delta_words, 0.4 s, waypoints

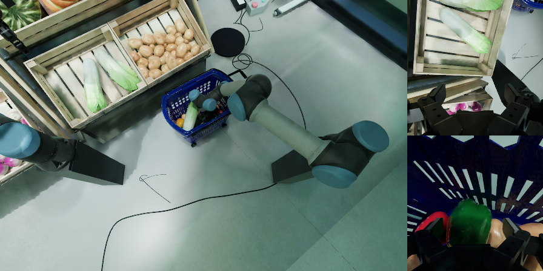R 86 1363 591, 50 83 -24, -61 13 -78, 85. L -645 575 538, -3 100 -3, 75 0 -67, 85. Camera 1475, 0 94 33, 100 0 0

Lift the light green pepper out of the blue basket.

R right 6 down 14 tipaway 0 L right 0
